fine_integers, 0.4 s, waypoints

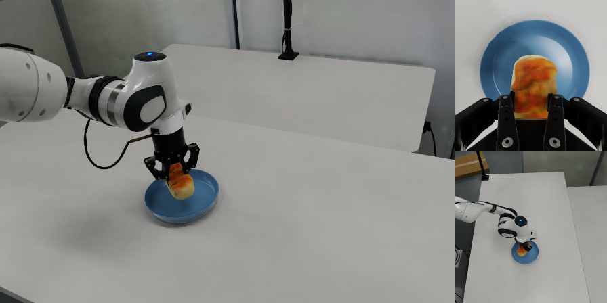R 614 1 73, 1 1 -100, 81 -59 0, 42. Camera -23 -612 761, 67 47 -57, 52 -85 -10
61450,128,7323,-27931,-14257,-174,4219

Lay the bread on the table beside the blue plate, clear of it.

61830,15276,7715,-27960,-14443,2,210
